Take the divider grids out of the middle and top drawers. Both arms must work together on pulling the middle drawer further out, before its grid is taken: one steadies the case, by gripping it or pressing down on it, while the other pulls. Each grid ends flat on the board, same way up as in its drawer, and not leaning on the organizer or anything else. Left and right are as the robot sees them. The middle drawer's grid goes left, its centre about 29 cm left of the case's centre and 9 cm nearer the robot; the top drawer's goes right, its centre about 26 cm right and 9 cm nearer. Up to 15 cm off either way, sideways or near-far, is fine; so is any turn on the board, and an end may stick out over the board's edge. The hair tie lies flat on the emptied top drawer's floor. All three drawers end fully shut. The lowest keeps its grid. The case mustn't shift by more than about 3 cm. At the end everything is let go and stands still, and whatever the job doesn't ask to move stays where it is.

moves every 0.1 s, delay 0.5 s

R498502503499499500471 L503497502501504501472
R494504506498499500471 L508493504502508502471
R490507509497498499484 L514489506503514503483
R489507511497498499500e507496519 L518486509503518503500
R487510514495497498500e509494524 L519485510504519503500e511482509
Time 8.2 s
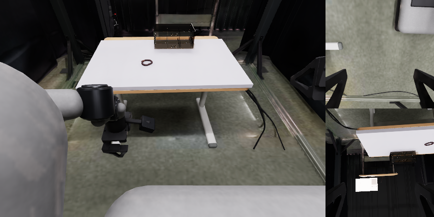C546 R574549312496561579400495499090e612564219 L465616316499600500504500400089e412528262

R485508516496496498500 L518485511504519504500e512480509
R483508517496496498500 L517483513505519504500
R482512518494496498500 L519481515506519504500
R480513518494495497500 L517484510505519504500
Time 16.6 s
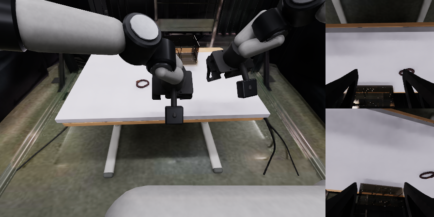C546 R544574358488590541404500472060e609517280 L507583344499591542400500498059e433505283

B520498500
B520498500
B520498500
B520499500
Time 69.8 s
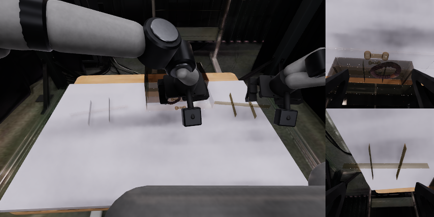C547 R580593346505591540401500512090e623545255 L513589339496592538401500487083e437511287

L499498531
L499501526
L500502528
L499500527
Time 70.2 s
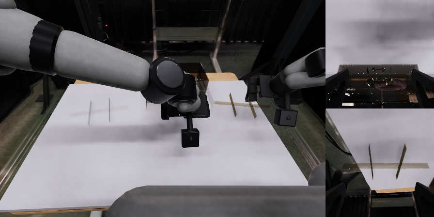C547 R580593346505591540401500512090e623545255 L514597337496587549400499493083e438512288

L500501523
L501502520
L501501519
L501500514
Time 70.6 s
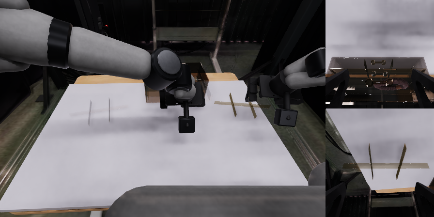C547 R580593346505591540401500512090e623545255 L513597350496586551400499493083e440515291

L501501511
L501501509
L501500507
L501500505
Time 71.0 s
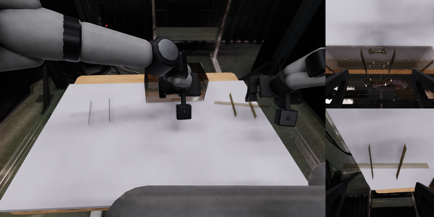C547 R580593346505591540401500512090e623545255 L512597361496586551400499492083e442517294

L501500505
L501500505
L502500505
L501500505
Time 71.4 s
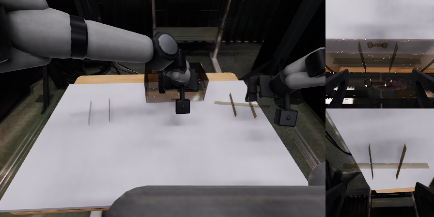C547 R580593346505591540401500512090e623545255 L512598366496586551400499492083e444518296

L501500504
L500499502
hold
hold
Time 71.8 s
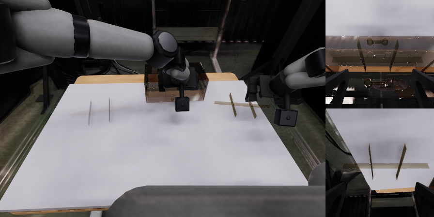C547 R580593346505591540401500512090e623545255 L512598368496586550400499492083e445518297

hold
L501498489
L503497477
L502493470
